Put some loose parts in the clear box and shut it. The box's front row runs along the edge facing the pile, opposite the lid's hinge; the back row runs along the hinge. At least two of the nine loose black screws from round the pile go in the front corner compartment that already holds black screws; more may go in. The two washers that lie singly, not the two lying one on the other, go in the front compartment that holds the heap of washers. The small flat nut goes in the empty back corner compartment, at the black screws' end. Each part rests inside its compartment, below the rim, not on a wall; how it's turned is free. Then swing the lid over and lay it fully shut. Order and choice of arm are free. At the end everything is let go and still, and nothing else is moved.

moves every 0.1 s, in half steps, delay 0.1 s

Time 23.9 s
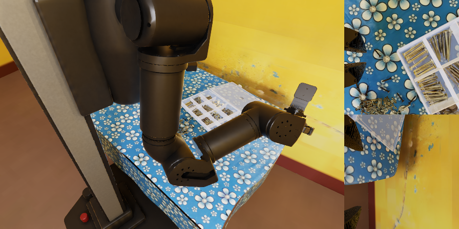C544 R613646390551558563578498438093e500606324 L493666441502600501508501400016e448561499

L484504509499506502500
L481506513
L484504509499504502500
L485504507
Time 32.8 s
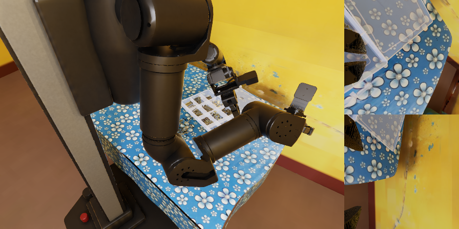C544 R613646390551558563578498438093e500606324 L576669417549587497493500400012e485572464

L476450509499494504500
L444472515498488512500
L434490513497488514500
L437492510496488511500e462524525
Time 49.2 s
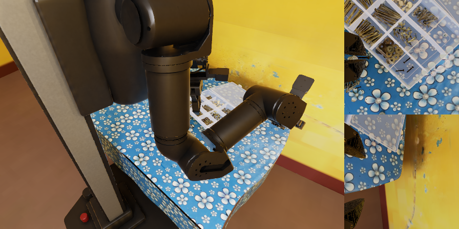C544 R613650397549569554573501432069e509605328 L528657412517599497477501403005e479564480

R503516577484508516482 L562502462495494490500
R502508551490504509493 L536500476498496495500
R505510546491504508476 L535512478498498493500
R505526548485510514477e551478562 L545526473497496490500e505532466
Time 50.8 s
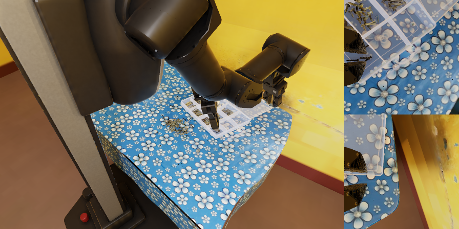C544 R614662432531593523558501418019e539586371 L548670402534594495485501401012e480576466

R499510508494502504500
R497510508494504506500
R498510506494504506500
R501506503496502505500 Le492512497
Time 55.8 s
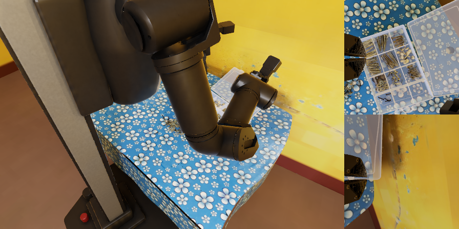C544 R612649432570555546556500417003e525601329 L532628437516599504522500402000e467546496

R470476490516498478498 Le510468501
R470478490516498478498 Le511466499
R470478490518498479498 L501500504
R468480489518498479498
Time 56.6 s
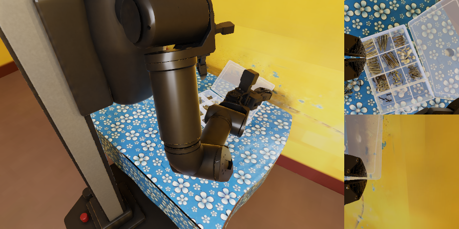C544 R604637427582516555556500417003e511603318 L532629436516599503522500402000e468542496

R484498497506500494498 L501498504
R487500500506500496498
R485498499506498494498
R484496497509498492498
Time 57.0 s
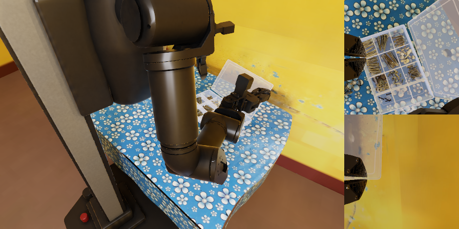C544 R602635425583508556556500417002e508603317 L532629437516599504522500402000e469540496

R482496496509500492498
R485496495506500494498 Le505484498
R488498498 Le507484498
R493502502
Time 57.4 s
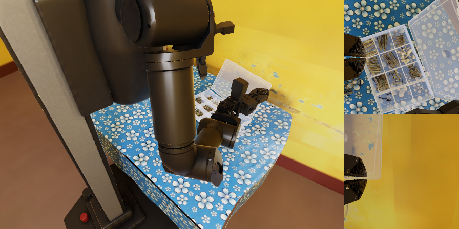C544 R600634424583500556556500417003e507603318 L532629437516599503522500402000e469538496

R495502502
R495502502
R494502504
R494502504
R495502502
R497502503
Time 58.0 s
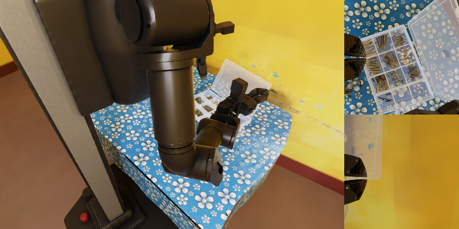C544 R599634424583500556556500417002e507603318 L532629437516599504522500402000e469538496

hold
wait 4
R500502500501500498514 L524496517501498498500
R500502500501500498511 L547492535501496496500
R500500500500500500509 L562488548504494495500
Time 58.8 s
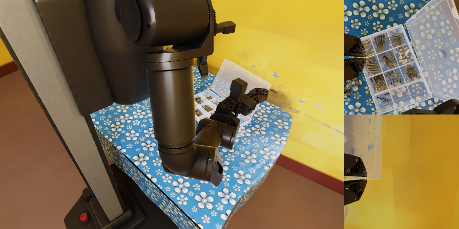C544 R599635425583500556556501417007e507603318 L534628438517599504522500403000e470537495

R505494498 L542492533
R498492489 L540492531501496498500
R487492483 L550492538501496498500
R479492482 L563486551501494496500
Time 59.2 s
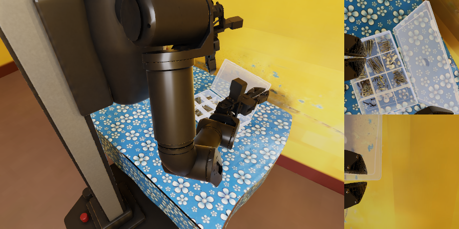C544 R598634424583500556556501417012e506603317 L543627445518598505525500403000e472535494

R485496489 L542490533e508506494
R503498473 L540492533501496496500e509510492
R517498455 L547494535501496496500
R523498445 L560490546501494496500
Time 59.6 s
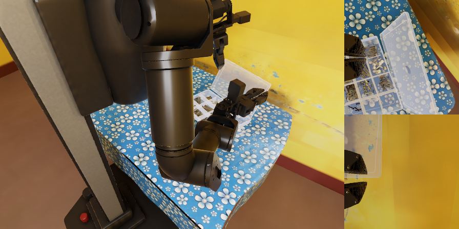C544 R597633420582500557557501418012e505602313 L553625453520598506528500404000e474535492

R512498464 L542492531
R512494466500500500510 L541490535501496496500
R516490459499500502510 L548490540501496496500
R524488447497502501508 L561488550503494497500
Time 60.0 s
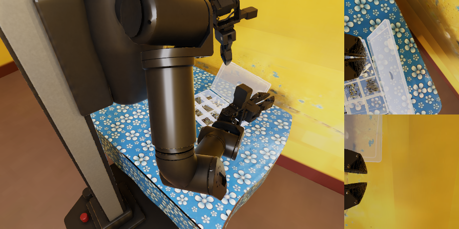C544 R600632412582500557557501418017e506599307 L562624459522597507530500405000e478534489

R514492467 L540492533
R514486465492500510522 L540498533e523512476
R521478457487500519521 L548502540501498498500e534516463
R524462455491500514517 L552500535499494497500
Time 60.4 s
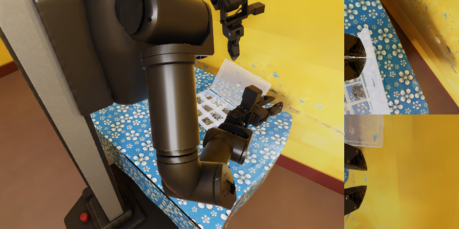C544 R604631404583508556556501417032e509594299 L572622467524597509532501405000e484534484

R521460458490498516527 L540510531
R523464451484500522523 L537522527
R522458461487500513517e522450455 L524522523
R509474486497498503506e502482482 L505538510
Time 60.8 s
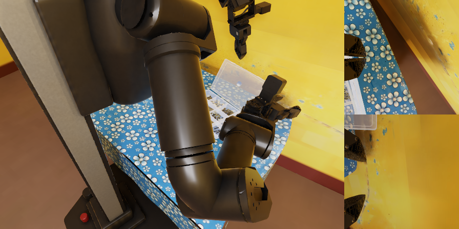C544 R609624395580524554556501417061e515583287 L580624472525597508533500406000e491536476

R500498494 L493558502
L482550492
L477526486
L466498482e464520545
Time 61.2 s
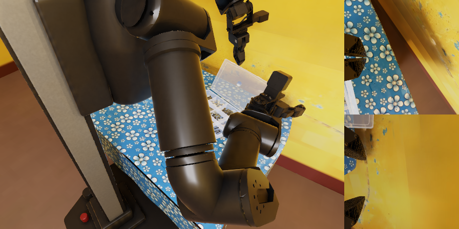C544 R609622394580525555557501418064e515581285 L579632472524597509533500406000e491540475

L455484476e453520556
L448480461
L441482455
L447486463
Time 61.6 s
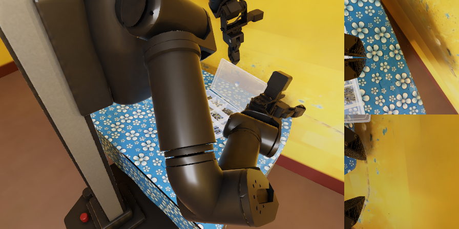C544 R609622393580525555556501417064e515581285 L571629467524597510534501406000e483542484

L447494463
L441496463
L445500464
L445506464e464526519
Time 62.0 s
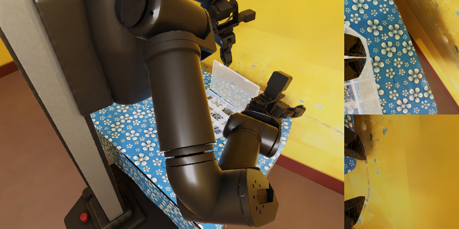C544 R609622393580525555556501417064e515581285 L560627459524597509534500406000e475544491

L441512463e464530519
L445516464
L448520467
L446528467
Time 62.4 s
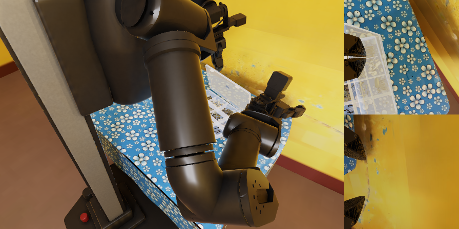C544 R609622393580525555556501417064e515581285 L550629452525597509534500406000e469549494

L451528471
L452534473
L452540473
L455538476e488510504
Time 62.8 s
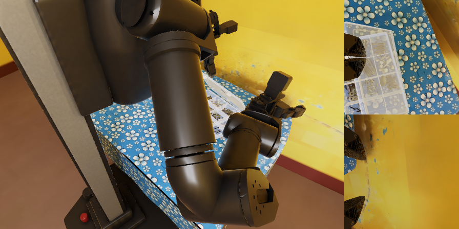C544 R609622393580525555556501417064e515581285 L542634446525596509534500406000e464553495

L459542478e491510501
L462548481
L462546481
L466552482
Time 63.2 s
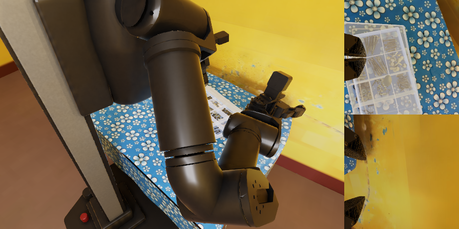C544 R609622393580525555556501417064e515581285 L534643441525596509534500406000e462557495

L473558487
L471554486
L480546489
L489542494
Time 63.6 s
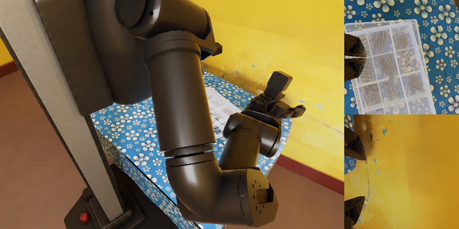C544 R609622393580525555556501417064e515581285 L530652438525597509534500406000e460562494

L489540496
L491532497
L492526497
L494520498
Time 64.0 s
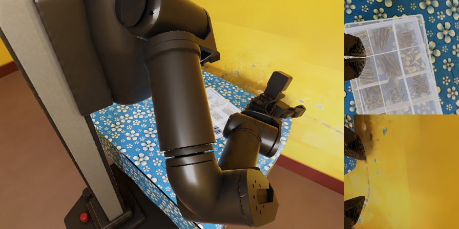C544 R609622393580525555556501417064e515581285 L528659437524597509534500406000e460565492

L496518501
L497516501
L497518501
L498518499
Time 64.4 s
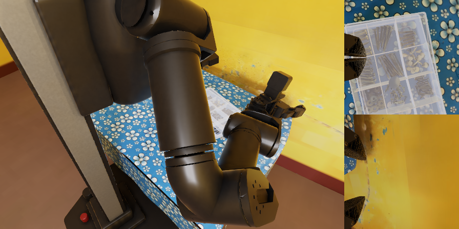C544 R609622393580525555556501417064e515581285 L528662437524597509534500406000e460567492

L498516499
L497508501
L497506501
L495506502
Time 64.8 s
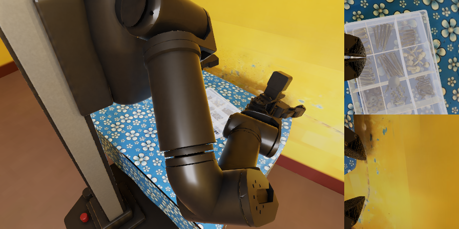C544 R609622393580525555556501417064e515581285 L528663436525597509533500406000e460567491

L495506502
L495506502
L495506502
L495506502
L495506502
L495506502
L495506502
L495506502
L495506502
L495506502
L493480502499510502513
L491456501499520502513
L492428506503524499540
L487414506501524498540
L485410506501524498540
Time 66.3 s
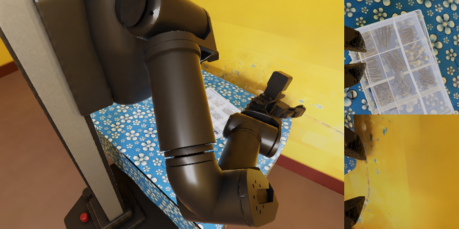C544 R609622393580525555556501417064e515581285 L525654436524597505520500402026e460561495

L487410508501522496530e481456525
L494446506503514499518e487478513
L502480505501504498509
L501498503
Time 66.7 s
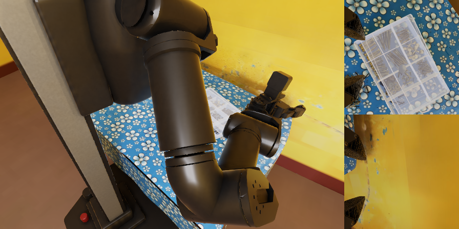C544 R609622393580525555556501417064e515581285 L523641436526597502508500400063e457554499

hold
hold
L499502504
hold
hold
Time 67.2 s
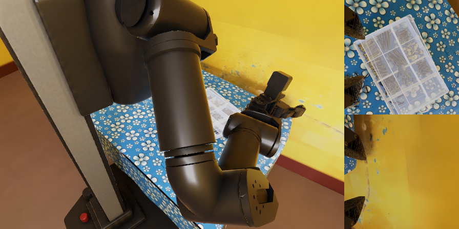C544 R609622393580525555556501417064e515581285 L523640436526597502508500400065e457554499

hold
hold
hold
hold
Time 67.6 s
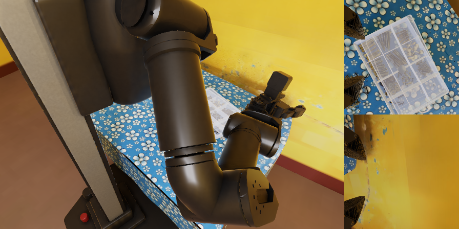C544 R609622393580525555556501417064e515581285 L523641436526597502508500400065e457554499

hold
hold
hold
hold
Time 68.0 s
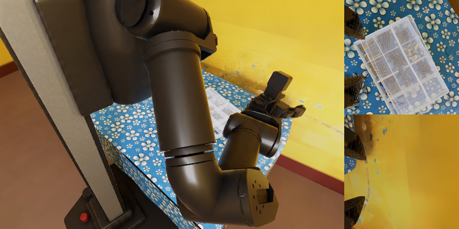C544 R609622393580525555556501417064e515581285 L523641436526597502508500400065e457554499

hold
hold
hold
hold
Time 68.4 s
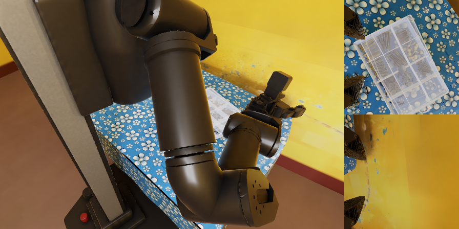C544 R609622393580525555556501417064e515581285 L523641436526597502508500400065e457554499

done
